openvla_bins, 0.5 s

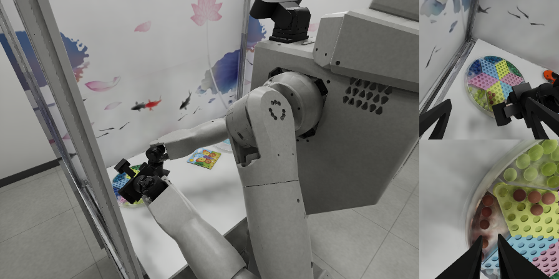R -246 221 1072, -11 81 58, -96 -24 15, 18. L -284 151 841, -60 1 80, 56 -71 43, 89. Camera 830, 0 -83 -56

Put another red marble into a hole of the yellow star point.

129 127 130 128 128 128 54 128 128 128 128 128 128 254
